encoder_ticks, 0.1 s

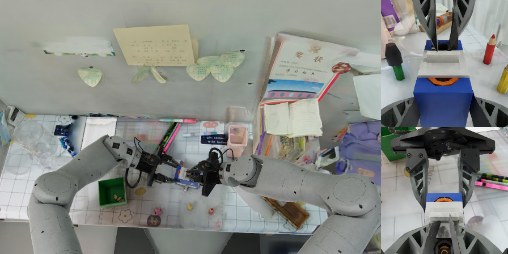R joints 3 -48 -46 -101 70 -2 13, 389 -3 103, 15 72 -67, 98 -21 0, 15. L joints 24 -59 27 -53 -67 -34 -58, 397 29 61, -18 -89 -43, -98 20 0, 44. Camera 66 -32 1227, 41 2 -91, 4 -100 -1
2088,1497,1526,902,2845,2025,2191,15,2325,1378,2352,1447,1286,1658,1384,44

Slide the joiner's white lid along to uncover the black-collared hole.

2085,1487,1530,904,2851,2031,2186,14,2325,1378,2352,1447,1286,1658,1384,30
